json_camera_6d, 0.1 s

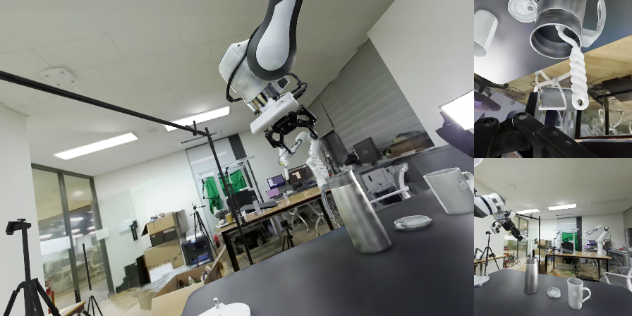R 210 -45 597, 70 64 31, -69 51 51, 89. Camera 263, -34 -92 21
{"arm": {"position": [0.210, -0.045, 0.597], "rotation": [-0.172, 0.570, -0.804, -0.693, 0.509, 0.510], "gripper": 0.089}}

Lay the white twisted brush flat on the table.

{"arm": {"position": [0.209, -0.047, 0.606], "rotation": [-0.170, 0.587, -0.792, -0.691, 0.502, 0.520], "gripper": 0.089}}
